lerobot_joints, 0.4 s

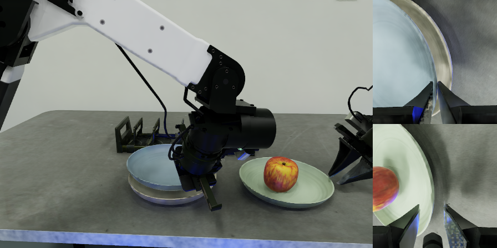R joints -24 107 69 -67 -35 -26, 288 -329 42, 2 60 -80, -7 -80 -60, 25. L joints -71 119 88 -65 -32 -10, 209 -10 53, 47 25 -85, -76 -38 -53, 5. Camera -224 -51 326, 94 8 -32, 9 -100 0
{"right_j1.pos": -24.2, "right_j2.pos": 107.0, "right_j3.pos": 69.2, "right_j4.pos": -66.6, "right_j5.pos": -35.4, "right_j6.pos": -25.6, "right_grip.pos": 29, "left_j1.pos": -71.1, "left_j2.pos": 119.1, "left_j3.pos": 88.3, "left_j4.pos": -65.4, "left_j5.pos": -32.4, "left_j6.pos": -9.9, "left_grip.pos": 6}

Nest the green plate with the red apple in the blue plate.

{"right_j1.pos": -21.5, "right_j2.pos": 107.4, "right_j3.pos": 65.3, "right_j4.pos": -59.3, "right_j5.pos": -36.2, "right_j6.pos": -21.6, "right_grip.pos": 0, "left_j1.pos": -70.3, "left_j2.pos": 118.8, "left_j3.pos": 87.8, "left_j4.pos": -63.9, "left_j5.pos": -30.3, "left_j6.pos": -8.8, "left_grip.pos": 23}
